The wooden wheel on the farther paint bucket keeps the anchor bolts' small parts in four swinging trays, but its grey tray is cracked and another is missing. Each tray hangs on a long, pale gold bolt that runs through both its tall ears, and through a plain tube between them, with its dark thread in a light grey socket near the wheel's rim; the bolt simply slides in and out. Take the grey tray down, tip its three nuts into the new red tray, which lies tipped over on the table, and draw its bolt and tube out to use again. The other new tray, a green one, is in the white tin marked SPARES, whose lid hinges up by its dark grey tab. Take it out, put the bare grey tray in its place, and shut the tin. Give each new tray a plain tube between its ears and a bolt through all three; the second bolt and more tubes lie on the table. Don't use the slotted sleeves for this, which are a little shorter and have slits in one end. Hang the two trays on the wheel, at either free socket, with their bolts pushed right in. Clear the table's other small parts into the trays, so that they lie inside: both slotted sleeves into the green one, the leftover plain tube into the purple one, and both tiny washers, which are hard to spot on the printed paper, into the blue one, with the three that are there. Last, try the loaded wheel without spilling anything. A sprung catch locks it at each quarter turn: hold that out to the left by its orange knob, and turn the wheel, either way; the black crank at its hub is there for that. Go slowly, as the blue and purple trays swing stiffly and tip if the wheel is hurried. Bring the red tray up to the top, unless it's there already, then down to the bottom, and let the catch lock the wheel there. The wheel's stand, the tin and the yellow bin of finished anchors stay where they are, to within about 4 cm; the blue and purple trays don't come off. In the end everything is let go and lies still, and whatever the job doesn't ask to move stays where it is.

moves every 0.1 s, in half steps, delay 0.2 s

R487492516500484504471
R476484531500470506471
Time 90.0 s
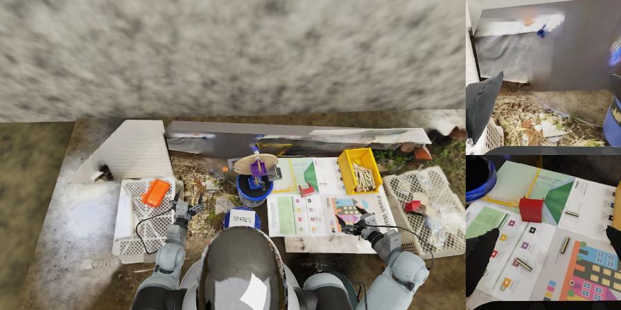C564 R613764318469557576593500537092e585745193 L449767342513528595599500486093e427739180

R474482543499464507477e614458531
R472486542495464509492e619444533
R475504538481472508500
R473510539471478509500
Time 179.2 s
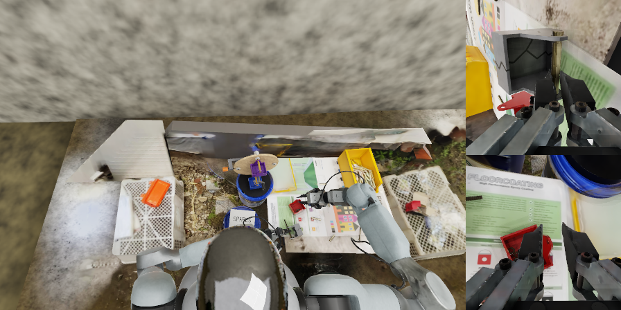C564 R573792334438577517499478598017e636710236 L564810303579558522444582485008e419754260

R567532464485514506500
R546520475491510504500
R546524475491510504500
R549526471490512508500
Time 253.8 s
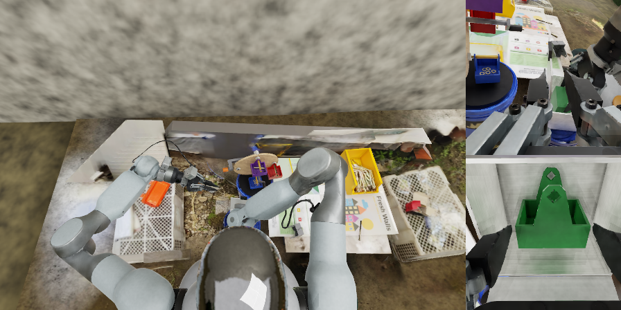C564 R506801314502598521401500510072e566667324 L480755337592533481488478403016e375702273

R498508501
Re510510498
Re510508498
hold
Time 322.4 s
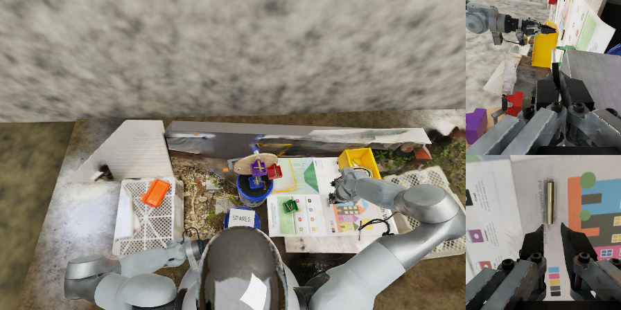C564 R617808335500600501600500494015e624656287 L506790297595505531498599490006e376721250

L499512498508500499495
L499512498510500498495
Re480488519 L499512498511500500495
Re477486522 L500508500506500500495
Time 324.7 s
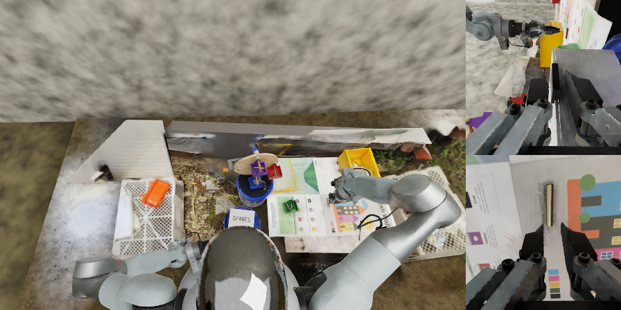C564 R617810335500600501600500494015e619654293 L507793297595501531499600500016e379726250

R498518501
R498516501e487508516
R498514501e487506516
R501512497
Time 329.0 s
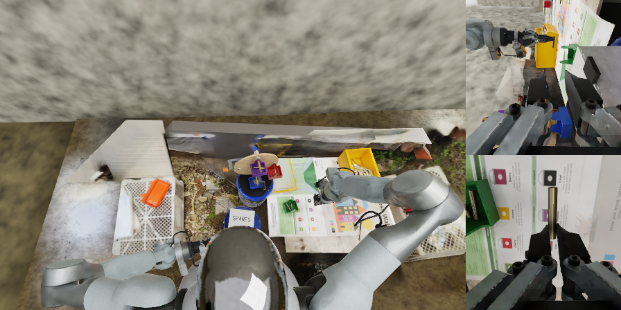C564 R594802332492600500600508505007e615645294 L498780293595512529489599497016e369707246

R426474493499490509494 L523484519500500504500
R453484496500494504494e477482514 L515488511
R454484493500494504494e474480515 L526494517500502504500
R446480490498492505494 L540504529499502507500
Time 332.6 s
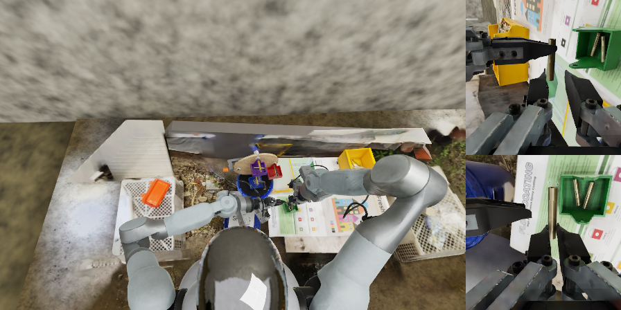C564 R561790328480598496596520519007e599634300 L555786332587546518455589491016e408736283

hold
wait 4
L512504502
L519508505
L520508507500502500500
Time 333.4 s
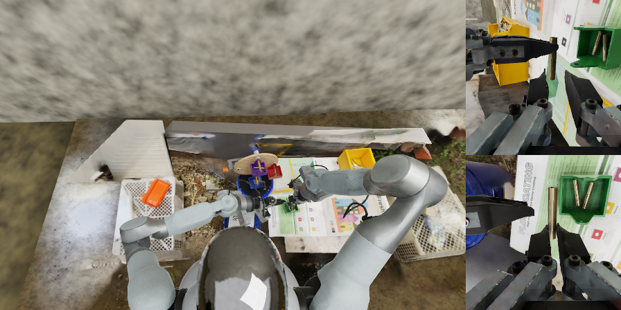C564 R561790328480598496596520519007e599634300 L556787332587546518455589491016e409736284

L514510507
L513508505
L512508502
L512506502
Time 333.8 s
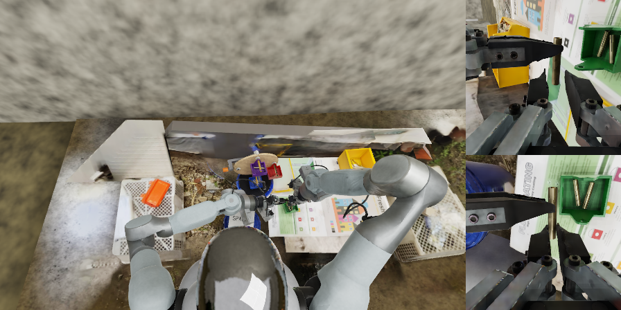C564 R561790328480598497596520519007e599634300 L560788333587546517455589492016e412737285

L510508503
L510506503
L505504502
hold
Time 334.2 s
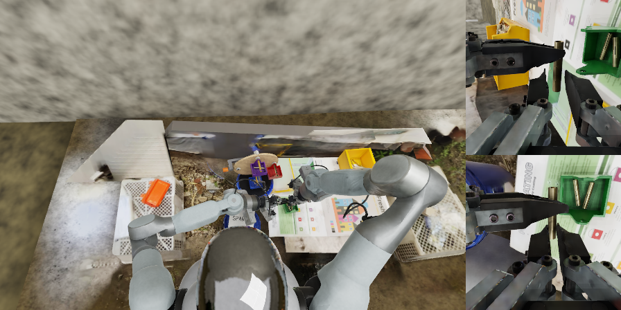C564 R561790328480598497596520519007e599634300 L562789334587546517455589492016e414738286

hold
hold
L500500500501500502484
L500500500501500502484
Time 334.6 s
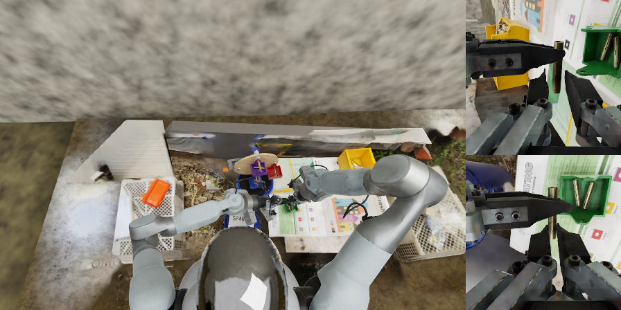C564 R561790328480598497596520519007e599634300 L563789334587546517455589492016e415738286

L501498497502500499489
L501498497501500497493
L501498497499500498493
L501498497500502500493
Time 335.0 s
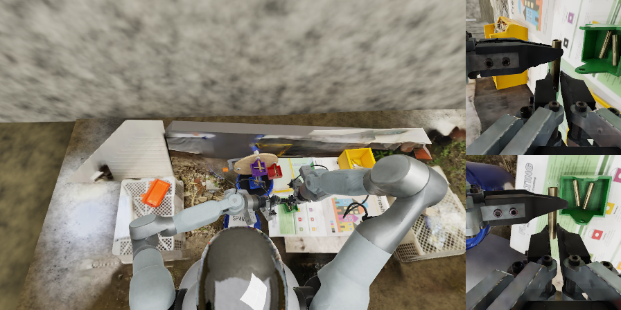C564 R561790328480598497596520519007e599634300 L562790334587546518454589492008e415738286

hold
hold
hold
hold
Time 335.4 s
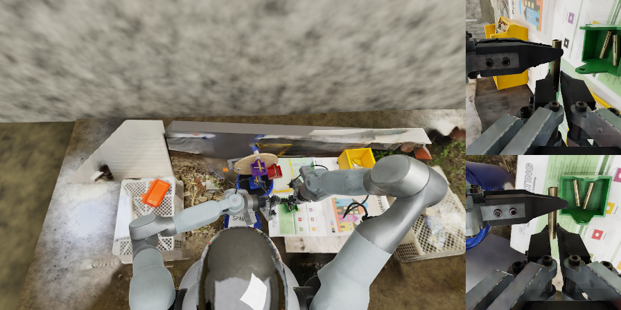C564 R561790328480598497596520519007e599634300 L562790334587546518454589492008e415738286

hold
hold
hold
R502500499500500500514
R502500499500500500513
R500500500500500500511
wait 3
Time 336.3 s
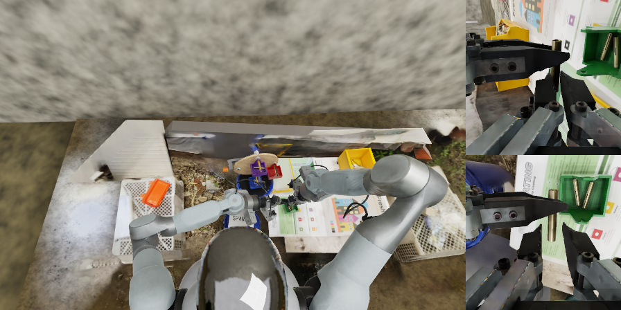C564 R561790328480598496596520519018e600633299 L563789334587546517454589493008e415738286

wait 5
R507474501
R514446503
R522456502508504499500
R526482496512506497500
R538510478517510495500
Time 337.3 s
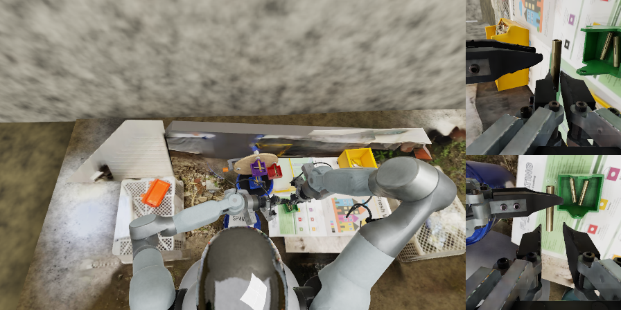C564 R563783330480598500596519519019e602630295 L563789334587546517454589493008e415738286

R547520478527514493500
R550534469529518491500e574534453
R547540468529518491500e578552457
R539548469529518492500
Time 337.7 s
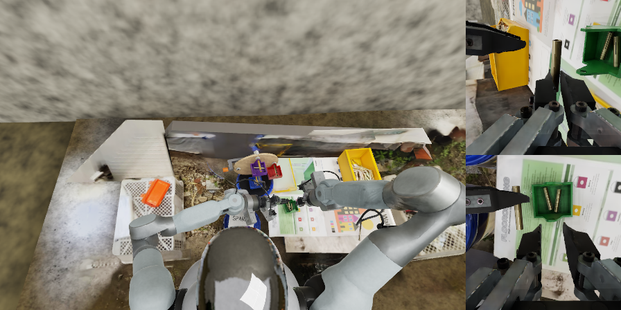C564 R572785329486598517598512514019e608630289 L563789334587546517454589493008e415738286

R538554467527518493500
R542556466527518491500
R548556465529520491500e550602490
R528538469513512495500e547574477
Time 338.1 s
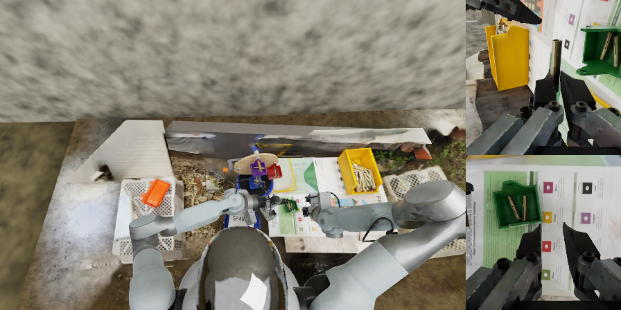C564 R581794326496591541600503503019e620642285 L563789334587546517454589493008e415738286

R532528467510510498500
R547518483524510495500
R551526466516510496500e545560445
R551522462510508498500e554548415
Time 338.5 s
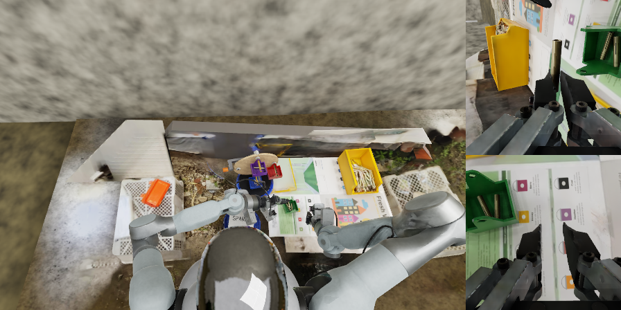C564 R589800323504583555600499494019e628656282 L563789334587546517454589493008e415738286

R564508472516510498500
R574510463516510496500
R572512460516510496500e536534408
R573512462516510496500e536538388
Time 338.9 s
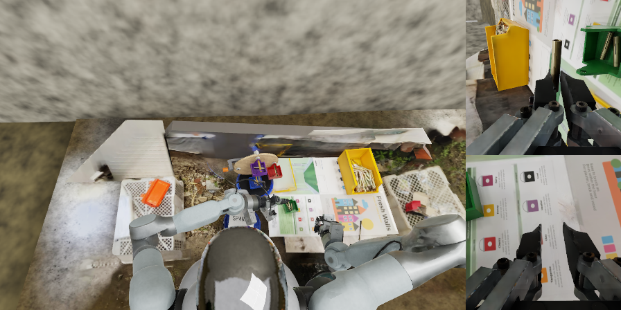C564 R601802316510575565599498488019e636666267 L563789334587546517454589493008e415738286

R578512459516512496500
R551506477512506497500
R550508473510506498500e508520451
R555506471516506498500e510526433
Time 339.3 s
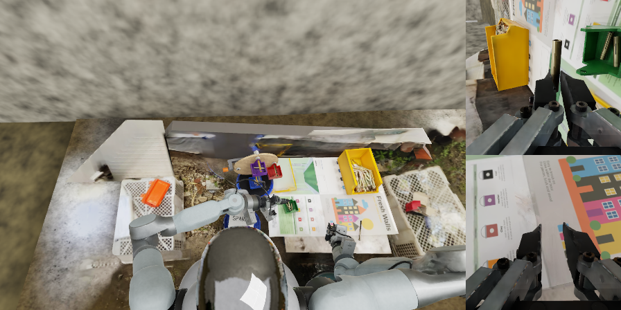C564 R614804310516568572598497481019e641671251 L563789334587546517454589493008e415738286

R573510462517510495500
R551510473509506496500
R555506475510506498500e494526384
R557502477516506498500
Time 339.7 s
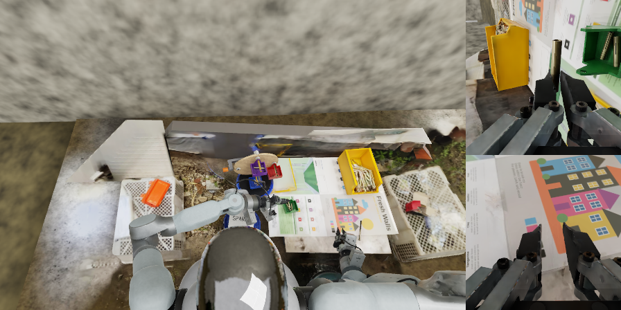C564 R625805304520560577597497477019e642677234 L563789334587546517454589493008e415738286

R580508459517512495500
R549506478512506497500e473534401
R540506482509506496500e470532404
R541500483510506498500
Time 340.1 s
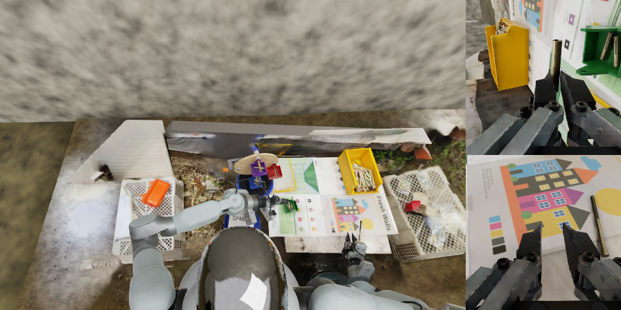C564 R634806299523552582596499474019e639682216 L563789334587546517454589493008e415738286

R539504484508504499500
R531504487507504497500e466528434
R524504486506504498500e459532422
R523500488506504498500
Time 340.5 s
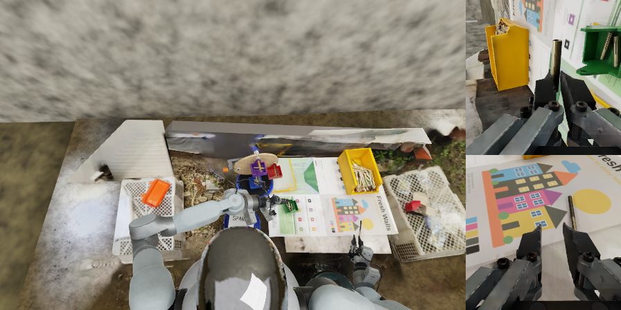C564 R640806297526547585596500471019e635686205 L563789334587546517454589493008e415738286

R518498497
R514500497504502498500e468522455
R513502495e457528442
R515500494504504500500
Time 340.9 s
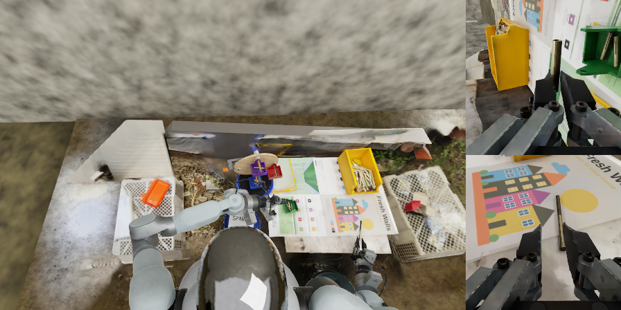C564 R644807295527544586595499470019e629691194 L563789334587546517454589493008e415738286

R514496498
R509500496e466522464
R505500496e469520465
R507498497
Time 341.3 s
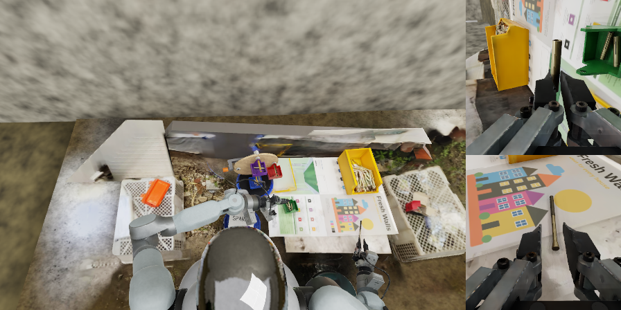C564 R645807294528543586595500469019e624694187 L563789334587546517454589493008e415738286

R502498504
hold
hold
hold
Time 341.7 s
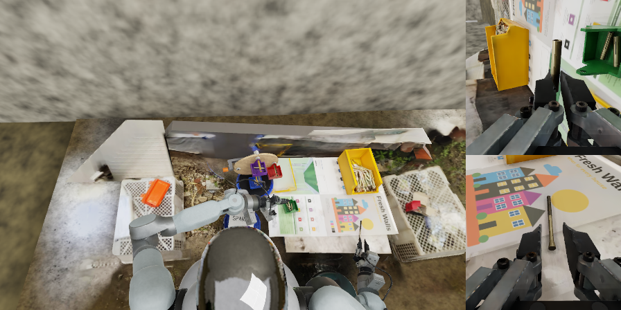C564 R646806294529542586595500468019e621697184 L563789334587546517454589493008e415738286

hold
R500516500
R502526499
R504528498e463544478
R502522499e456546471
R508512499
R507508501
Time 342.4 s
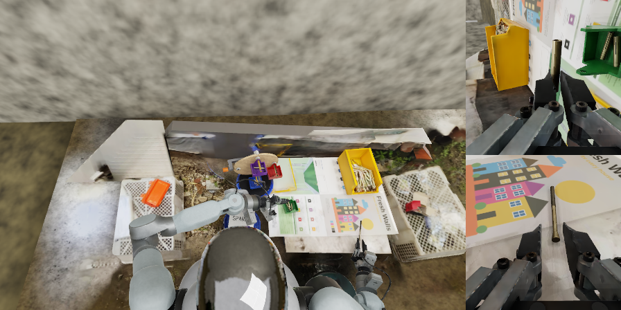C564 R646812294528543586595500469019e618702182 L563789334587546517454589493008e415738286

R503510501502498499500
R499512498e470528484
R501512497e464530480
R506506498
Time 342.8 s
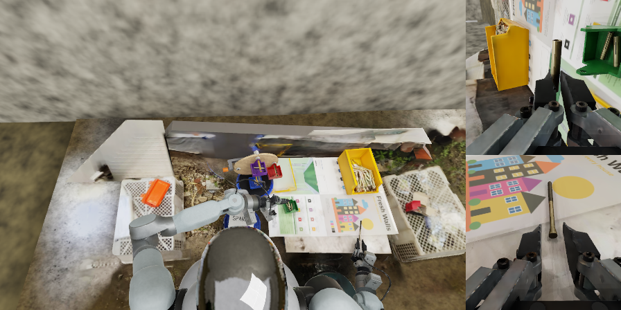C564 R646814294527542587595500470019e614706180 L563789334587546517454589493008e415738286

R505504502
R503506501
R500504500e484512493
R499504498e484510492
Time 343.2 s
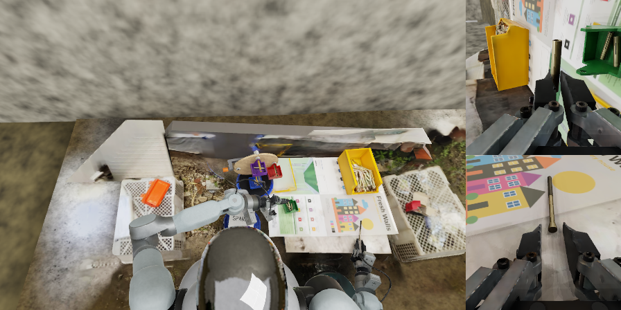C564 R647815294528542587595500469019e610709179 L563789334587546517454589493008e415738286

R499504498
R499504498
R498504496
R500504496
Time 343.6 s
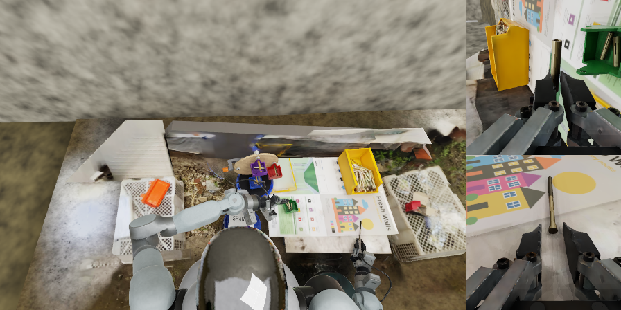C564 R647815295528541587595500469019e609711178 L563789334587546517454589493008e415738286

R500504496
R500504496
R500504496
R500504496
R500502496
R500502496
R500502496
R498502496498500501481
R498502496498500501481
R501502497500502500488
R502502499500502500493
R500502500500500500493
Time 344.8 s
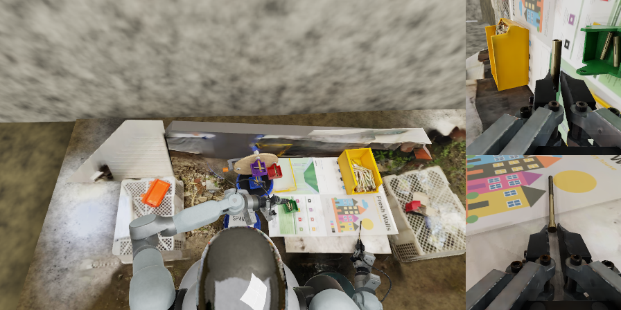C564 R647815294528542587595500469008e608711178 L563789334587546517454589493008e415738286

R500502500500500500493
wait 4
R498478501 L499516498497506514493
R497454499 L498532496496512528493
R487450505502496504493 L506530498498516533493
R476462514502494506493e491482484 L503536497498516533493
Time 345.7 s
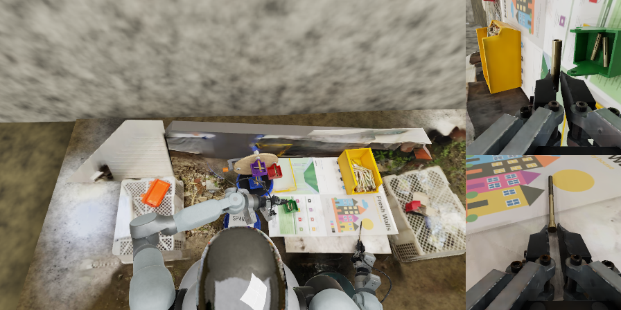C564 R647814293528543586595500469008e608709177 L562792334584553514448585492008e416737288

R450478514503490512493e487492484 L504532498499514529493
R432482513504488516493 L500530500498512527493
R432484513504486516493 L501526497498512522493
R427486512504486516493 L502524499499512520493
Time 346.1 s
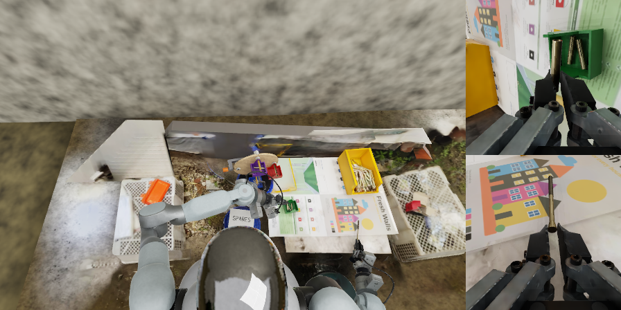C564 R640809294521544587596506473008e608705174 L562799333571570505430571497008e424733297

R425488511503486518493 L497528499498510522493
R421488513503484518493 L500526500498510522493
R451488511505490511493e497500497 L502514499499508513493
R448490510503490512493e494502496 L501506502
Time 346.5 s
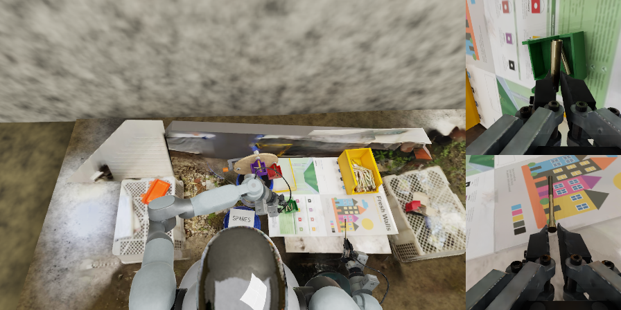C564 R624807295506545589597519484008e608702173 L562804333558581498419558503008e432730302

R435488511504488516493 L496504502
R424484516505486517493
R450490510503490512493
R449488512503490512493
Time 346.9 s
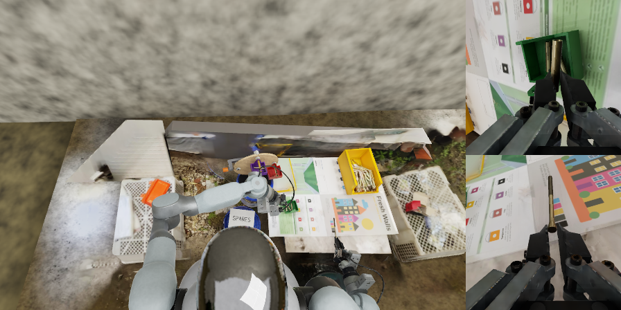C564 R612807296494544590595529492008e608702173 L562805333557582498418557504008e435729304

R434486514504488516493
R420486515505484517493
R449488512503490512493
R451488511503490512493
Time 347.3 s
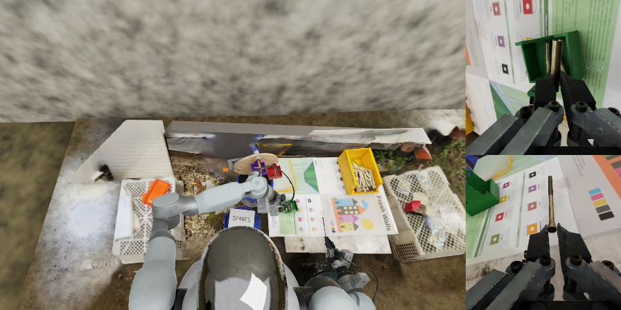C564 R600806297483542589592539500008e609703174 L562805333557582498418557504008e435729304

R434486512504488516493
R425486513505486517493
R449488512503490512493
R461490511504492509493e494514502
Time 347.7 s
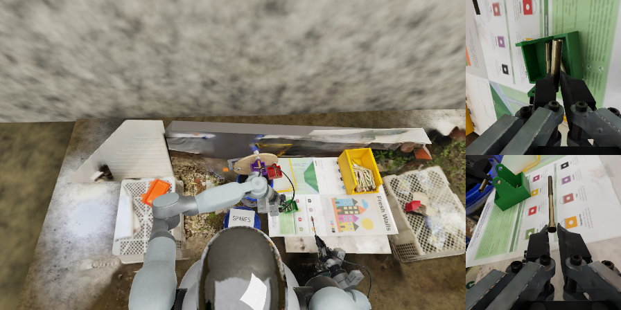C564 R591805298474539588589546506008e610704175 L562805333557582497418557504008e435728304

R461488511504492509493e494514500
R463490509503494507493 Le499490507
R471492508502494506493 Le499490507
R473490507502494506493
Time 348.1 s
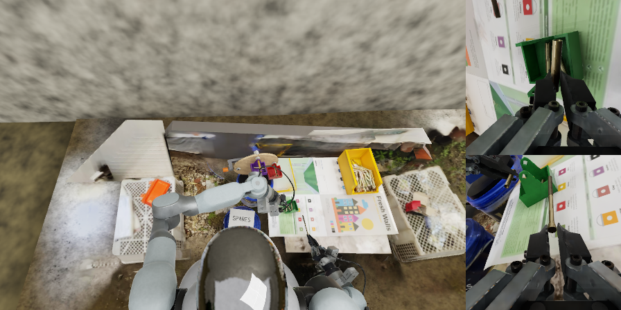C564 R582804299466536587585552511008e609707176 L562805333557582497418557504008e435728304

R480490508502496506493
R482490509502498506493
R484492509
R485492506503496503493
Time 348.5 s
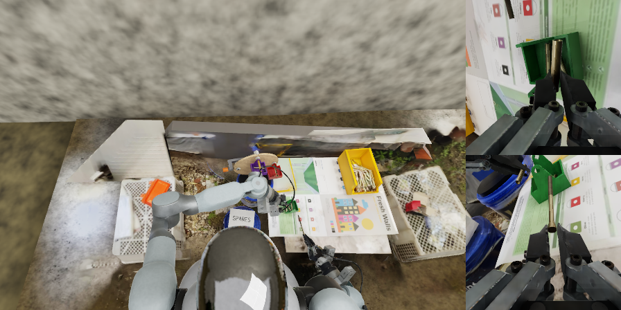C564 R578804299462535586582556514008e609708177 L562805333556582497418557504008e435727305

R485490506
R490492506502498504493
R491494506
R494492507
